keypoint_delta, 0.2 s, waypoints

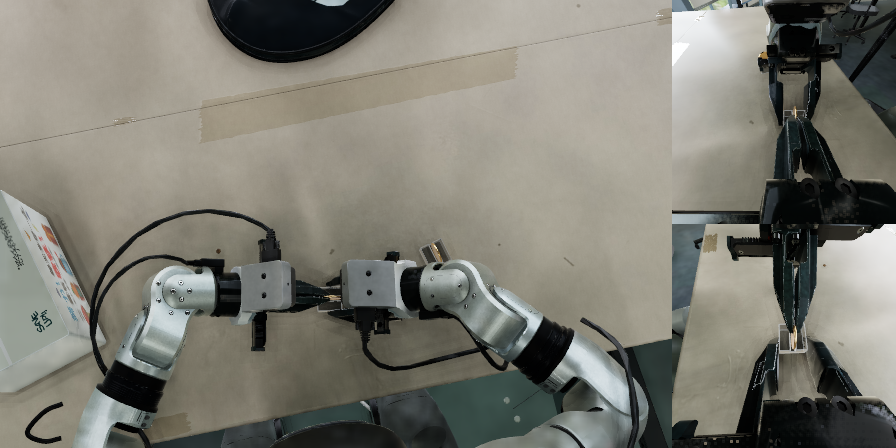R 0 998 112, -80 59 -3, -3 1 100, 27. L -18 979 112, 90 43 3, 3 -1 -100, 1. Camera 1008, 0 98 20, 100 0 0

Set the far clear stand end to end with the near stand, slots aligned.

R500500500499500527501500472 L497500501500499505500499496
